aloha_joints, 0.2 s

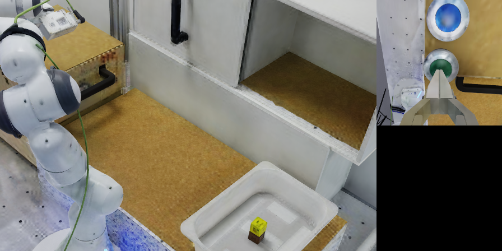R joints 11 -23 48 -107 18 90 8, 149 451 280, -2 1 -100, 100 7 -2, 0. Camera -619 -909 1284, 58 50 -64, 69 -72 6
[0.192, -0.393, 0.840, -1.871, 0.320, 1.576, 0.145, 0.00]

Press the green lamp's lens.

[0.196, -0.410, 0.837, -1.885, 0.311, 1.588, 0.160, 0.00]
